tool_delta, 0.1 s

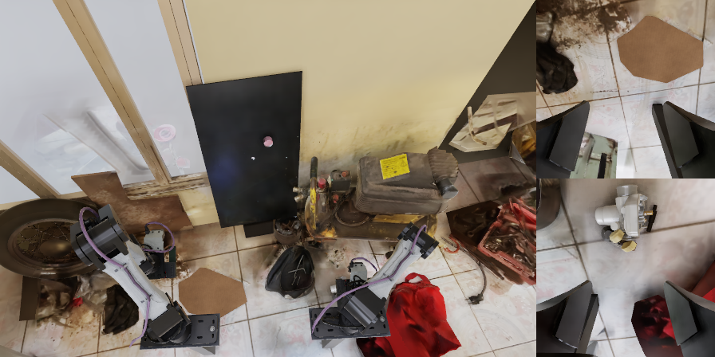R 287 1297 291, -2 90 44, 100 0 3, 87. L -398 1119 347, -1 91 41, 100 -1 4, 87. Camera 1443, -2 84 54, 100 2 0

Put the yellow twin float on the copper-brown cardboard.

R502499503501502499500
